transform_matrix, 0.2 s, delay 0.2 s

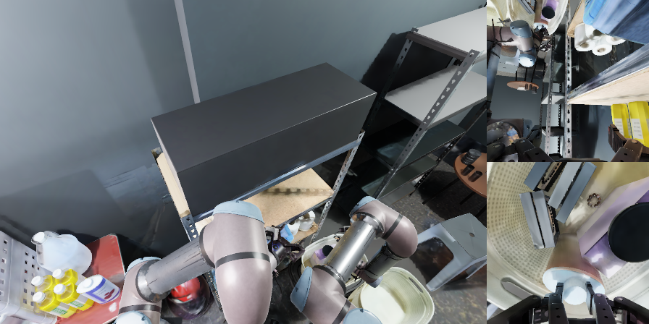R 523 -614 -487, 28 -18 -94, 54 84 0, 31. L 349 -190 82, 69 -65 -31, 69 73 0, 87. Camera -80 -4 989, 66 1 -75, -1 -100 -2
right matrix: -0.794 0.539 0.280 0.523 0.508 0.842 -0.181 -0.614 -0.333 -0.002 -0.943 -0.487; gripper: 0.031
left matrix: -0.224 0.685 0.693 0.349 0.210 0.728 -0.652 -0.190 -0.952 0.000 -0.307 0.082; gripper: 0.087

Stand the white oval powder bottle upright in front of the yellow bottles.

right matrix: -0.794 0.538 0.283 0.525 0.506 0.843 -0.182 -0.615 -0.337 -0.001 -0.942 -0.472; gripper: 0.000
left matrix: -0.224 0.685 0.693 0.349 0.211 0.729 -0.651 -0.190 -0.951 0.000 -0.308 0.082; gripper: 0.088
